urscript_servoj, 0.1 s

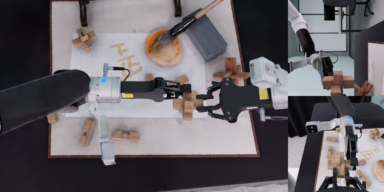R joints 68 69 -97 -98 57 -13 47, 353 -118 154, 4 91 -41, 100 -5 -1, 17. L joints -69 27 115 -67 38 -31 48, 386 -82 140, -5 -100 0, -1 0 -100, 17. Camera 143 -5 860, 31 1 -95, -3 -100 -2
servoj([1.1850, 1.1968, -1.6985, -1.7117, 1.0032, -0.2233, 0.8178]) # right
rq_move(192) # right
servoj([-1.2002, 0.4674, 2.0155, -1.1691, 0.6653, -0.5451, 0.8450]) # left
rq_move(192) # left

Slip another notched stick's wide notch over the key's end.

servoj([1.1685, 1.2077, -1.7049, -1.7279, 1.0014, -0.2283, 0.7825]) # right
rq_move(255) # right
servoj([-1.2002, 0.4675, 2.0155, -1.1691, 0.6653, -0.5462, 0.8461]) # left
rq_move(255) # left
